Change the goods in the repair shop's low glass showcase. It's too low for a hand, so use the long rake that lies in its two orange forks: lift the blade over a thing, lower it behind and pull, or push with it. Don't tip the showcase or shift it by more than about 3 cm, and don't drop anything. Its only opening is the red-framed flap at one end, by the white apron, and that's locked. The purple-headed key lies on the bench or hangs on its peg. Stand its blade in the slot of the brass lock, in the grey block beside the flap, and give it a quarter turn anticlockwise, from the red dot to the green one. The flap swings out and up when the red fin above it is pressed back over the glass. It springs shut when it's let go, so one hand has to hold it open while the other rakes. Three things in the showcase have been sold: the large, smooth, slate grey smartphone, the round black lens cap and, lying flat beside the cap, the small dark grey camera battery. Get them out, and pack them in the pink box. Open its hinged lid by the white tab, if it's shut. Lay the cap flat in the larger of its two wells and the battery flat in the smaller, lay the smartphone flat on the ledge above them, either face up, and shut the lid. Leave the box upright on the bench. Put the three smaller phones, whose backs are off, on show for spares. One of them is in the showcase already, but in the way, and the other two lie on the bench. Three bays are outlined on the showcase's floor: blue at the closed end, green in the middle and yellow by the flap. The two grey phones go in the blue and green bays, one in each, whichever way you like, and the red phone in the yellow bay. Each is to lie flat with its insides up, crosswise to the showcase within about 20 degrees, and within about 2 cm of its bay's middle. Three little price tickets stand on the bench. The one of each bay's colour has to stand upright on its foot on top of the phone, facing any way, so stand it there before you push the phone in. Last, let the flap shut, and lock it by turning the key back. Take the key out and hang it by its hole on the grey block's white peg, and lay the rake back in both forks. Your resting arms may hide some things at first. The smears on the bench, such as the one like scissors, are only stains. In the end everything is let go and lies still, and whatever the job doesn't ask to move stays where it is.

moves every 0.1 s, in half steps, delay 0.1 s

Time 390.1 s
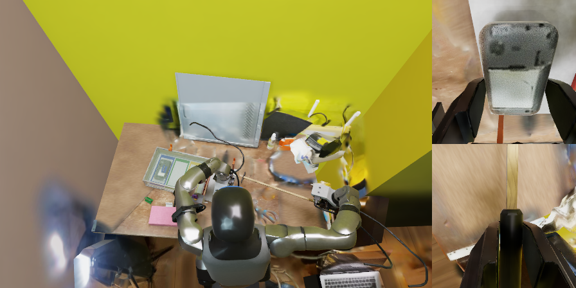C560 R598761334478597508541501591018e587698295 L499776365500600506404499528054e467715339

L496504508
L496500508
L498496507
L498496507
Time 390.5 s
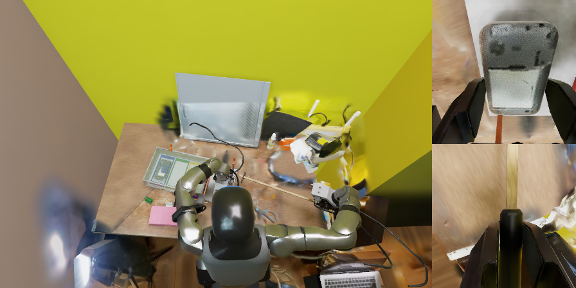C560 R598761334478597508541501591018e587698295 L499778366500600506404499528054e468716339

L496496505
L496496505
L496496505
L498496507
L498496507
L498496507
L496494505
L496494505
L498494504
L499496506
L499496506
L499496506
L499494506
L499494506
L498494504
L499494506
L499496506
L499496506
L501494504
L499494506
L498496504
L501496504
L499498506
L498502504
L498504504
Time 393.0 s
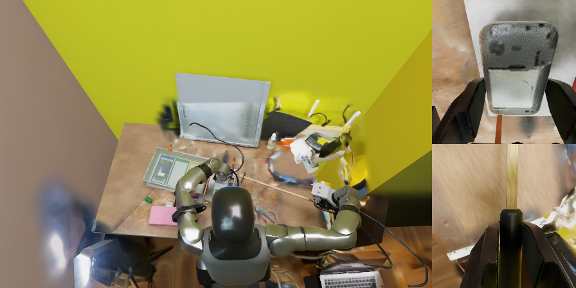C560 R598761334478597508541501591018e587698295 L499778366500600506404499528054e468716339

L498506504
L498506504
L499508506
L498508507
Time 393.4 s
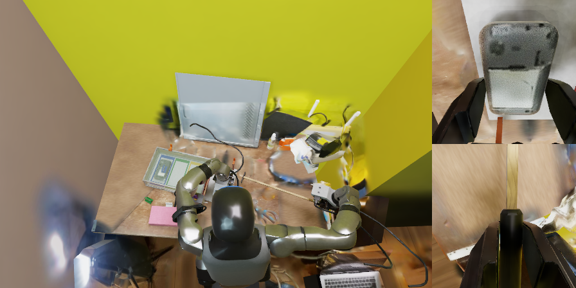C560 R598761334478597508541501591018e587698295 L499779366500600505404499529054e468717339

L498506507
L496506505
L498508504
L498508504
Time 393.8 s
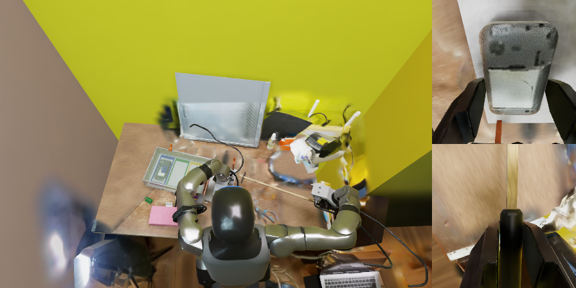C560 R598761334478597508541501591018e587698295 L499781366500600505404499529054e468718339

L498506507
L496506505
L498506504
L498504504
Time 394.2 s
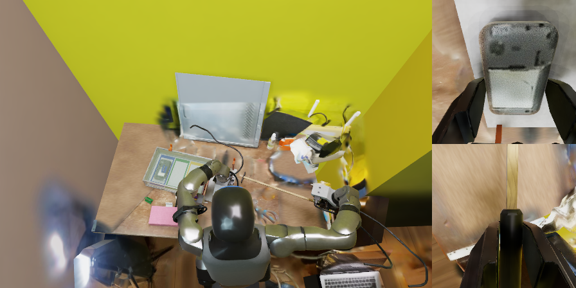C560 R598761334478597508541501591018e587698295 L499783366500600505404499529054e469719339

L499504506
L499504506
L498506504
L500500500
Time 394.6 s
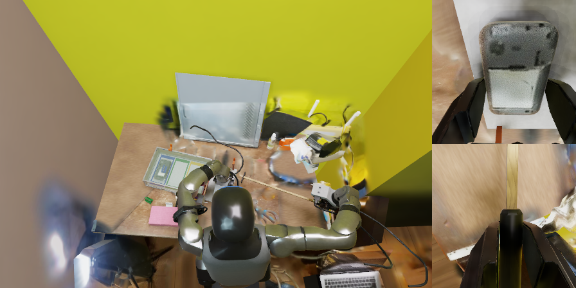C560 R598761334478597508541501591018e587698295 L499783366500600506404499529054e469719339

hold
hold
hold
hold
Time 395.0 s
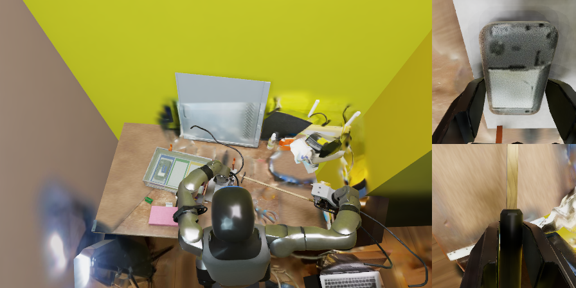C560 R598761334478597508541501591018e587698295 L499783366500600506404498529054e469719339

L498500501500500500514
L498500501500500500514
L498500501500500500512
hold
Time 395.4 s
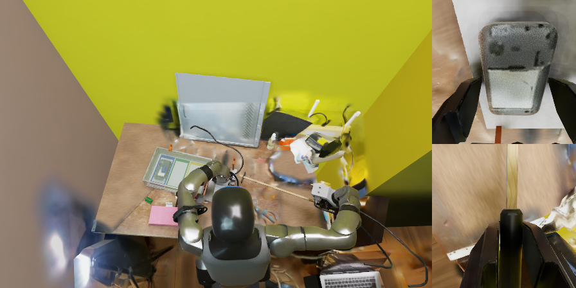C560 R598761334478597508541501591018e587698295 L499783366500600506404498528066e469719339

hold
L500498500
L500484500
L498468501
L504456502
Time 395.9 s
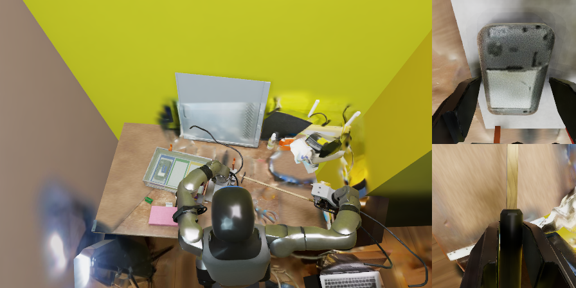C560 R598761334478597508541501591018e587698295 L498782366500600506404498528067e469718339

L508454501
L506470498
L504484499
L503492500
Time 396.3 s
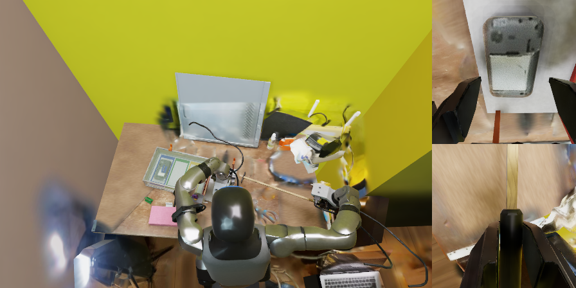C560 R598761334478597508541501591018e587698295 L499777366500600506404498528067e467715339

L504494502
L504494502
L505494504
L505494504
L502494503
L502494503
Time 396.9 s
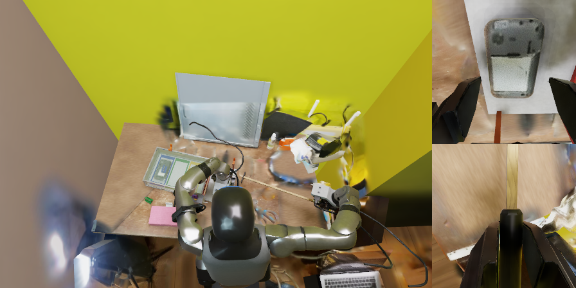C560 R598761334478597508541501591018e587698295 L499776366500600506404498528067e467715339

L502494503
L504494505
L504494505
L502494503
L502494503
L504494502
L504494505
L504494505
L504494505
L502494503
L502494503
L504494502
L502494503
L502496503
L502496503
L502496503
L493452500500496500460
L484408499502492499460
L463394488500482497472
L448408477499472498491
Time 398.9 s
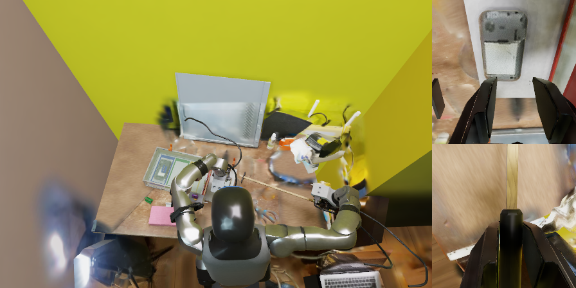C560 R598761334478597508541501591018e587698295 L495767367499600508403497524031e463710338

L453446478499474498500
L471476482499482498500
L478494487500486500500
L474494492502484499500
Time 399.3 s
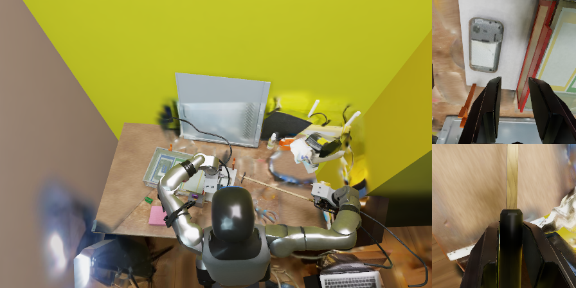C560 R598761334478597508541501591018e587698295 L486757364498600507400497509026e453704335

L471496492502484499500
L474498492500486500500
L473500490500486500500
L471500492500486500500
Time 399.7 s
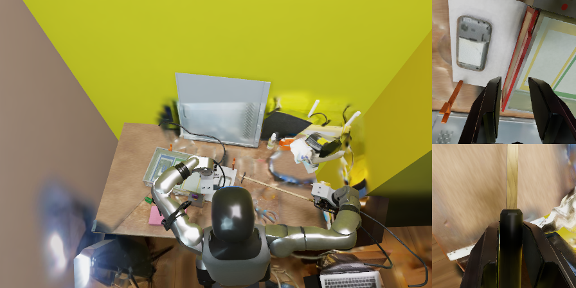C560 R598761334478597508541501591018e587698295 L481757363497600508400497500026e448703332

L468500491500484500500
L471500492500484500500
L470502493500484500500
L472502493500486500500
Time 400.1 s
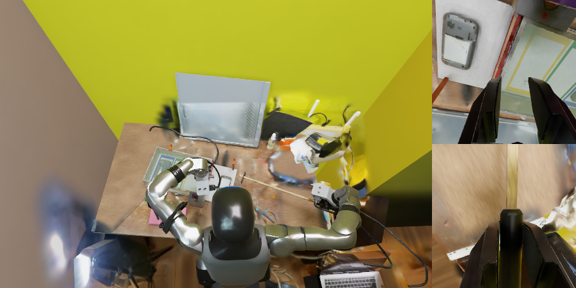C560 R598761334478597508541501591018e587698295 L475757361496600508401497490026e444703329

L471502492500486500500
L470500493502484499500
L468500491502484499500
L470502493500484500500
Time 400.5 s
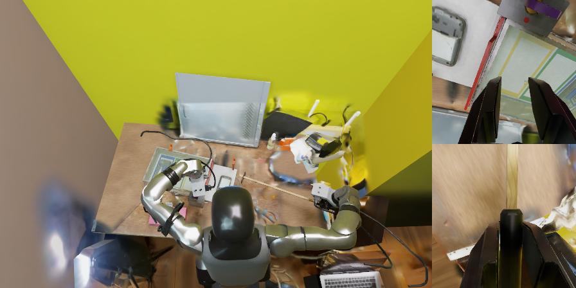C560 R598761334478597508541501591018e587698295 L469757360495600508402497481026e440702325

L471502492500486500500
L472502493500486500500
L472502493500486500500
L471502494501484502500
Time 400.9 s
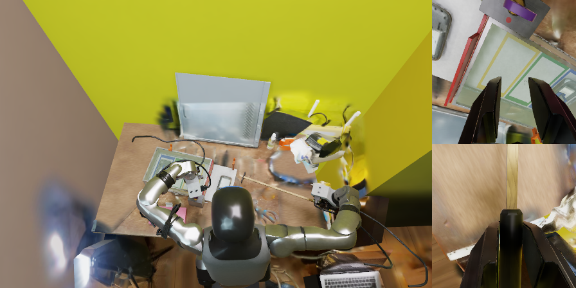C560 R598761334478597508541501591018e587698295 L464756359494599508404496472026e437702322

L470502493501484502500
L468502491502484499500
L467502492500484500500
L471502494500486500500
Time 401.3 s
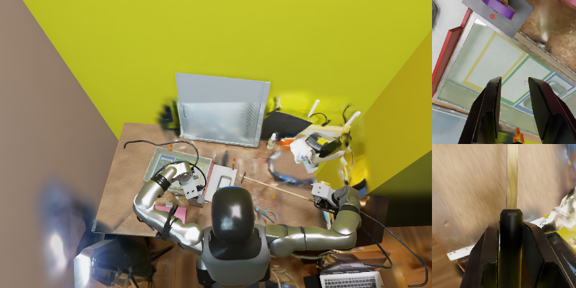C560 R598761334478597508541501591018e587698295 L458756357493599508407497462026e435702318

L471502494501486502500
L468502494501484502500
L467502492501484502500
L467504492501486502500
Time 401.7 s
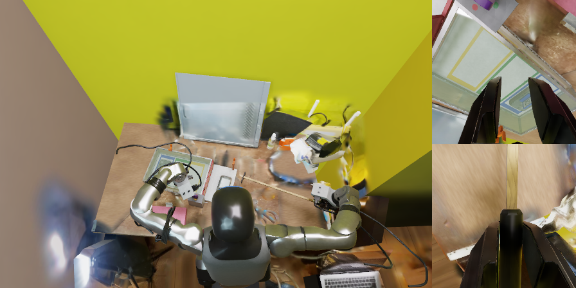C560 R598761334478597508541501591018e587698295 L453756356492599508411496455026e433702315

L467504492501484502500
L468504494500486500500
L468504494500486500500
L465506494501484502500
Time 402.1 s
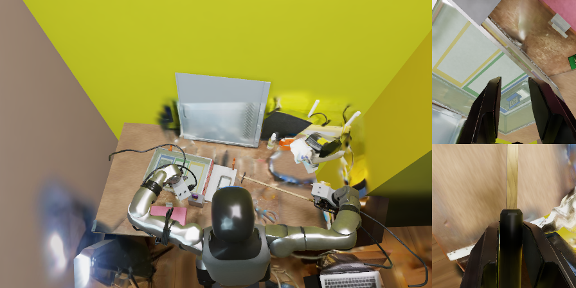C560 R598761334478597508541501591018e587698295 L447757355491599508416497446026e432701312

L465508494501484502500
L465510494501484502500
L464510495501484502500
L462508493501484502500
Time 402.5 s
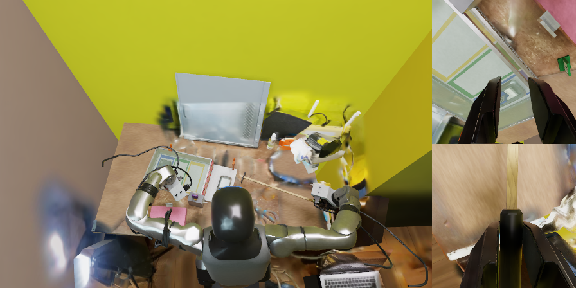C560 R598761334478597508541501591018e587698295 L442758353491599508421497439026e431701309

L464510495501484502500
L465514494501484502500
L465516494501484502500
L465516494501484502500
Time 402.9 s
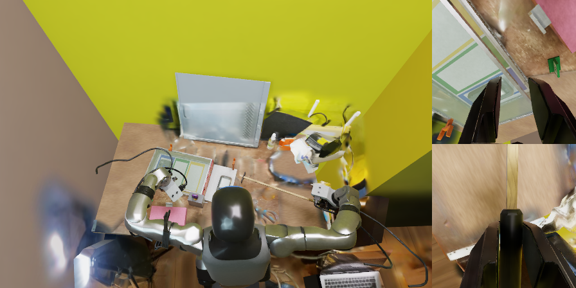C560 R598761334478597508541501591018e587698295 L437759352490599507427498432026e430702307

L465516494501484502500
L464516492500484503500
L468512494500488503500
L471514494500488503500
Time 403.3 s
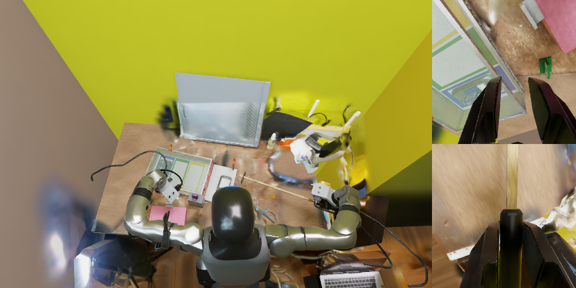C560 R598761334478597508541501591018e587698295 L432762351489599507433498426026e430702306

L470518493501488502500
L466520491501486502500
L464520492502484503500
L464520492501484504500
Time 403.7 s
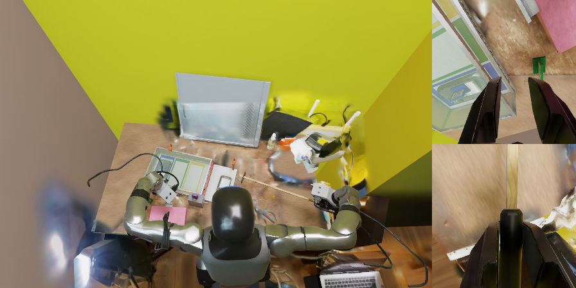C560 R598761334478597508541501591018e587698295 L428765350489599507439499421026e429703305

L465518494500484503500
L467516492500486503500
L475514494500490503500
L477514492500492503500
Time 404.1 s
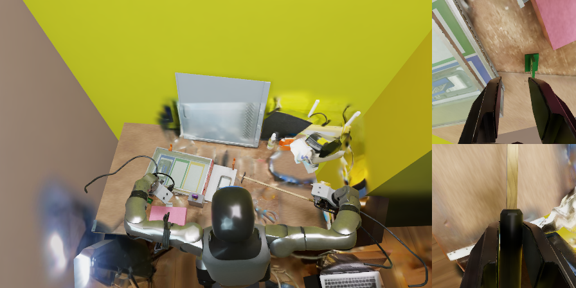C560 R598761334478597508541501591018e587698295 L423767350487599507445498417026e429703306

L478512494500492503500
L478512494498490501500
L478512494498490501500e498514497
L480512493500492500500e498514497
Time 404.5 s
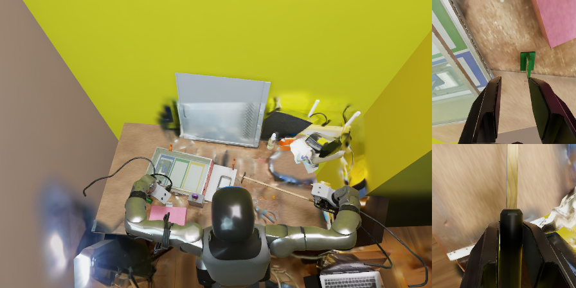C560 R598761334478597508541501591018e587698295 L420770349486599505449498414026e429704306

L484504502504494502500
L486498511507496502500
L483504500501494502500
L482506496501494502500
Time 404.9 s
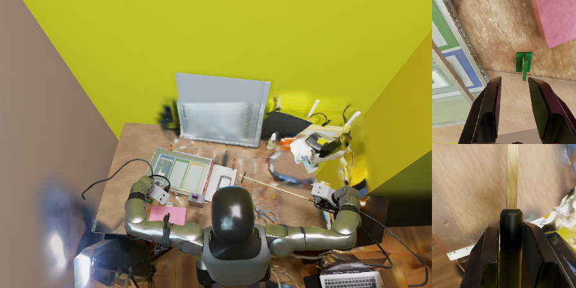C560 R598761334478597508541501591018e587698295 L418771348487599506452499412026e429706306

L485506494500494503500
L485506494
L484508492498494501500
L484508492498494501500
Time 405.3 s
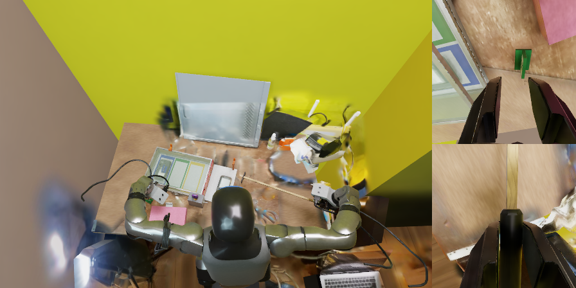C560 R598761334478597508541501591018e587698295 L416772348486599506454499411026e429706306

L486508491498494501500
L487508492
L487508492498494501500
L487508492498494501500
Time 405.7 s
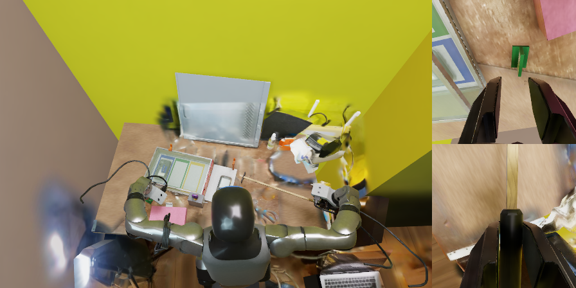C560 R598761334478597508541501591018e587698295 L415773348485599506457499410026e429707306

L487508492498494501500
L490506493
L492504493
L494504492
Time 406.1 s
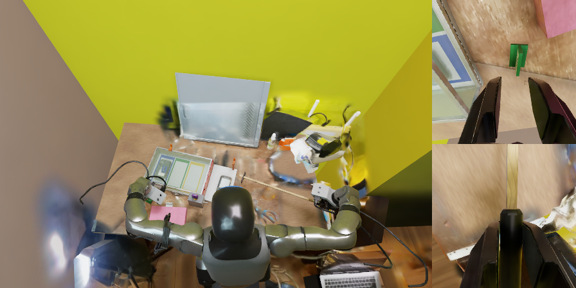C560 R598761334478597508541501591018e587698295 L414773348485599506458499409026e429707307

L494504492
L494504492
L492502493
L494502495
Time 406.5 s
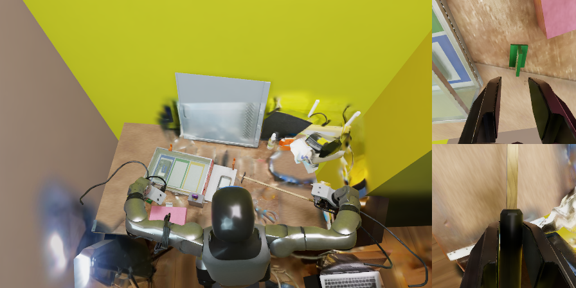C560 R598761334478597508541501591018e587698295 L413774348485599506458499409026e429707307

L496502495
L496502495
L496502495
L498502494
L496502495
L496502495
L496502495
L496502495
L496502495
L496502495
L498502497
L496500495
L498500497
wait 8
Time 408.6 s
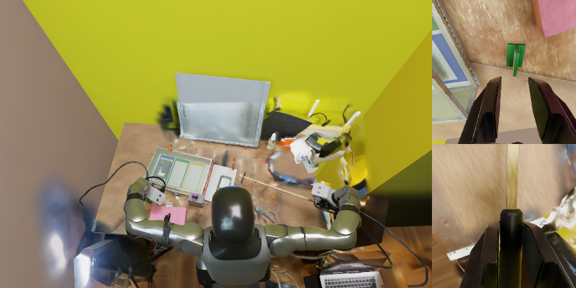C560 R598761334478597508541501591018e587698295 L413774347485599505459498409026e429707307

L497508500
L496514498500502500500
L494516499500504500500
L494516499
L493514500501506502500
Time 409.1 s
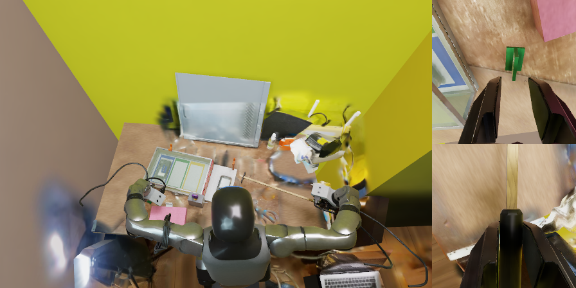C560 R598761334478597508541501591018e587698295 L413776347486599505458499409026e429708307

L493514500
L493510500
L496510501
L496510501
